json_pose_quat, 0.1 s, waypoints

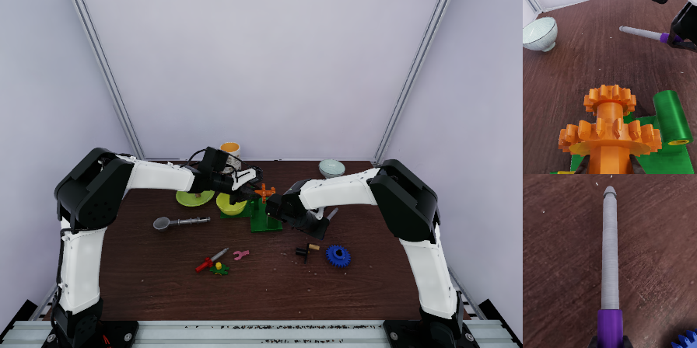R 301 -192 49, 39 -52 -76, -64 -75 19, 16. L 385 13 128, 18 -85 -49, -96 -6 -26, 25. Camera -171 6 665, 77 -1 -63, 0 -100 1
{"right": {"position": [0.301, -0.192, 0.049], "rotation": [0.199, 0.890, -0.296, 0.285], "gripper": 0.016}, "left": {"position": [0.385, 0.013, 0.128], "rotation": [0.255, 0.583, -0.636, 0.436], "gripper": 0.025}}

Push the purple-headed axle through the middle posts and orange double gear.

{"right": {"position": [0.263, -0.220, 0.129], "rotation": [0.205, 0.959, -0.140, 0.134], "gripper": 0.000}, "left": {"rotation": [0.256, 0.582, -0.637, 0.436], "gripper": 0.012}}
